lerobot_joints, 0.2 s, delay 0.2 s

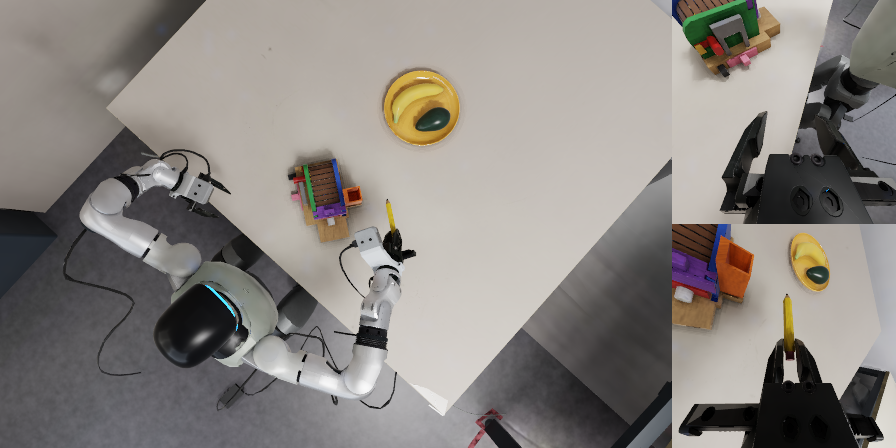R joints -79 -75 82 -6 51 23 20, 378 -142 154, 63 38 -68, 78 -36 52, 13. L joints -71 119 -130 -11 -50 -41 -47, 132 206 86, 23 -73 -64, -95 -30 1, 60. Camera 266 -65 1327, 3 3 -100, 71 -70 0
{"right_j1.pos": -79.3, "right_j2.pos": -75.0, "right_j3.pos": 82.3, "right_j4.pos": -6.1, "right_j5.pos": 51.5, "right_j6.pos": 23.3, "right_j7.pos": 19.7, "right_grip.pos": 16, "left_j1.pos": -70.8, "left_j2.pos": 118.6, "left_j3.pos": -129.7, "left_j4.pos": -10.8, "left_j5.pos": -50.4, "left_j6.pos": -40.6, "left_j7.pos": -46.9, "left_grip.pos": 73}

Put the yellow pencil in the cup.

{"right_j1.pos": -91.2, "right_j2.pos": -70.1, "right_j3.pos": 84.1, "right_j4.pos": -5.8, "right_j5.pos": 37.3, "right_j6.pos": 26.6, "right_j7.pos": 35.0, "right_grip.pos": 0, "left_j1.pos": -70.8, "left_j2.pos": 118.6, "left_j3.pos": -129.7, "left_j4.pos": -10.8, "left_j5.pos": -50.4, "left_j6.pos": -40.6, "left_j7.pos": -46.9, "left_grip.pos": 73}
